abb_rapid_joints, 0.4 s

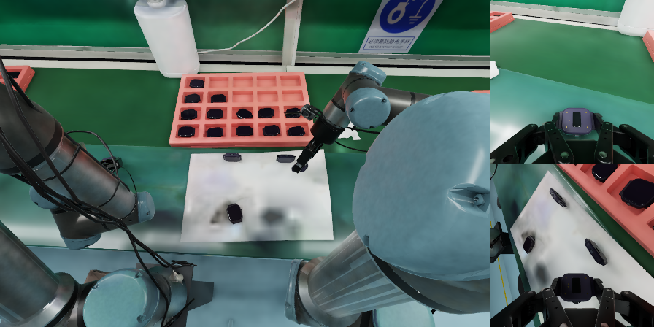R joints 78 -80 120 -102 -73 109, 380 -123 75, -37 38 -85, 71 -47 -52, 61. L joints 108 -60 151 -221 -91 -178, 391 522 15, 62 18 -77, 28 -96 0, 61. Camera 40 18 745, 45 4 -89, 5 -100 -2
T_ROB_R: MoveAbsJ [77.8,-80.2,120.0,-101.9,-72.8,109.3], vmax, fine, tool0;
T_ROB_R: g_MoveTo 61.2;
T_ROB_L: MoveAbsJ [107.9,-60.1,151.0,-220.9,-91.2,-178.5], vmax, fine, tool0;
T_ROB_L: g_MoveTo 61.2;

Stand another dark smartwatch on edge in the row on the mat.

T_ROB_R: MoveAbsJ [83.9,-63.0,96.1,-82.4,-86.9,153.0], vmax, fine, tool0;
T_ROB_R: g_MoveTo 49.9;
T_ROB_L: g_MoveTo 49.6;
